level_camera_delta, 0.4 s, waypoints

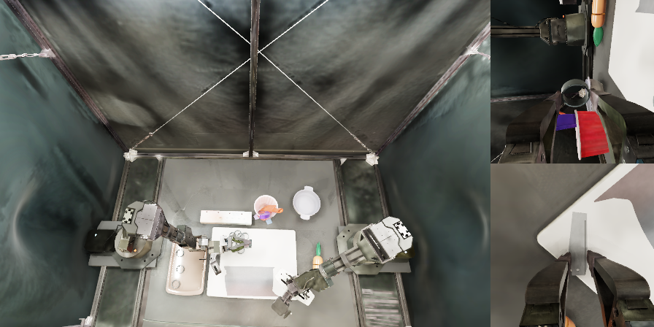R 187 1217 63, 1 100 0, -76 1 65, 17. L 16 1121 212, 100 4 -2, -4 100 0, 30. Camera 1234, 0 89 45, 100 0 0

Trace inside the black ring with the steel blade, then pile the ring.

R487461528501518499483 L500500500500500500484
